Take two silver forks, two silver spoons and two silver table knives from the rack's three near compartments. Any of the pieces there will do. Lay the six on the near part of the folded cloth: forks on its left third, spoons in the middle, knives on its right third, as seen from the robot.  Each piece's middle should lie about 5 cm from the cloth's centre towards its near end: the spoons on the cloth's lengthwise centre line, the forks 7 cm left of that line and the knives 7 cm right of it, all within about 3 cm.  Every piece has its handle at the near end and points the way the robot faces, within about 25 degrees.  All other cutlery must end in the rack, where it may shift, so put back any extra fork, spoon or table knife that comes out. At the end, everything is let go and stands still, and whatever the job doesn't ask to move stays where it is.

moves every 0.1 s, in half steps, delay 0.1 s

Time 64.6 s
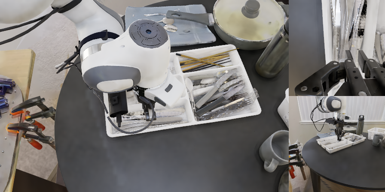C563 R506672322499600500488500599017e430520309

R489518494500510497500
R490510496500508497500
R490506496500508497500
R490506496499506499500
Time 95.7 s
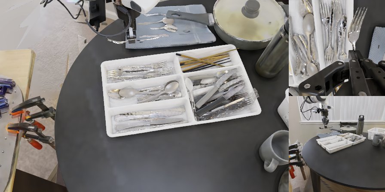C563 R494652377501600500485500599005e416514325

R522512586506398494495
R525514595506388494495
R528516597504384493495
R529516596504380493495
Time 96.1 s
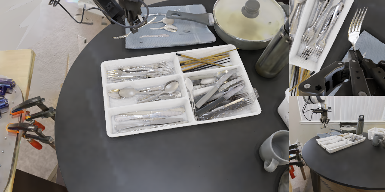C563 R496652391503600504432499573005e421518327

R528516597503380491495
R528516597503380491495
R528516600501380490495
R528516600501380487495
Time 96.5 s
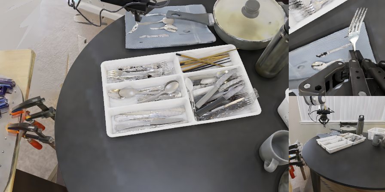C563 R500654405505600508402503519005e428525329

R526516602501380487495
R526516602500380486495
R526520604500380486495
R526524604500380486495
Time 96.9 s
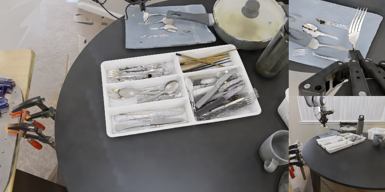C563 R503655418507599511410511458005e434533331

R526534607500378483495
R525542609500378483495
R524554607500382483495
R521562607500388483495
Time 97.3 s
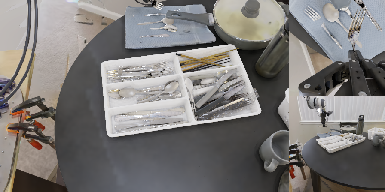C563 R506659432508599514453516413005e439544335

R518584596503404483495
R512604588504418484495
R519608572506440489495
R529604562506456491495
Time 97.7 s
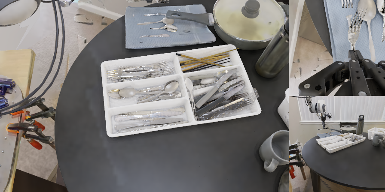C563 R509670440508598517493518402005e443557339

R540576553507474493495
R546552548506486494495
R536530541504492496495
R524516538503494497495
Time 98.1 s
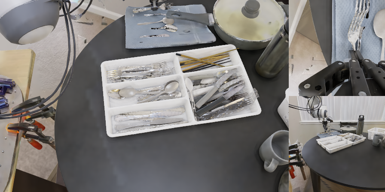C563 R515682443508598520506519402005e444572342

R509508537
R497504534
R490502533
R485500530
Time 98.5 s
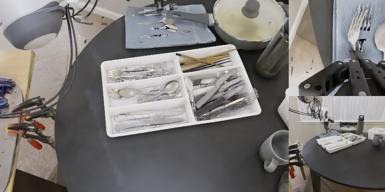C563 R519683444509598520507520402005e443578345

R483498528
R482498527
R483498526
R489500517
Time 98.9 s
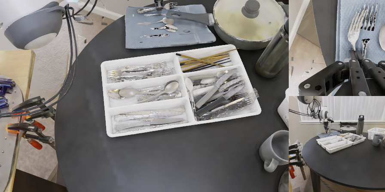C563 R518683446509597521508520402005e442579346

R494500509
hold
R503500494
R503500494
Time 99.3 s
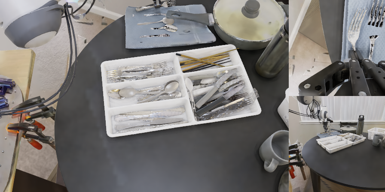C563 R517683448508597521509521403005e441580347

R503500494
R501500496
hold
hold
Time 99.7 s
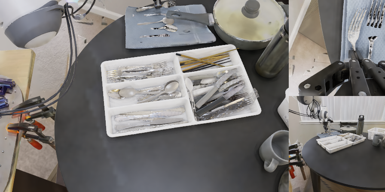C563 R517683448508597521508520402005e441580347

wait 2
R499498499500500500514
R499498499500500500512
R499498499500500500511
hold
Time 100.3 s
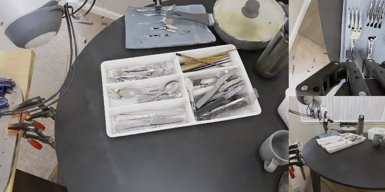C563 R518683448508597521508520402017e441580347

R494490497
R490480496
R472454486
R455432478
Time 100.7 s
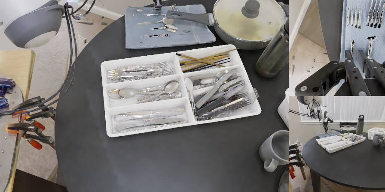C563 R517682448508597521509520403017e442576345

R430410448499512504500
R412396422496522507500
R396394381490538510500
R388396348486550514500
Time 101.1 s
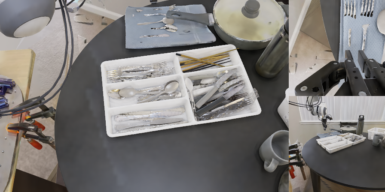C563 R512672444507598521504521402017e443563340

R382400326483560514500
R382404314482564516500
R384406313480568512500
R385406317480568509500
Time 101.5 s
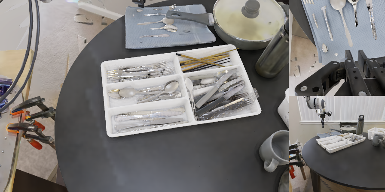C563 R498657420502599511471511405017e437536327

R395414336480562506500
R404422355482554504500
R427444395484538502500
R446462430490526499500
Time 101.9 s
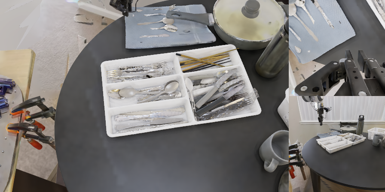C563 R489647401500600504448503415017e427520320

R463478464493514499500
R474490483496508499500
R482494493499506499500
R486494497
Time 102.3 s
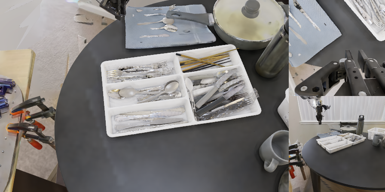C563 R484644395500600500442500418017e420514318

R489494500
R490492502
R490492502
R494494500
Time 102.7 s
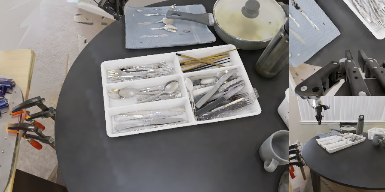C563 R483644395500600500441500419017e420514317

R499496499
hold
hold
R504504501
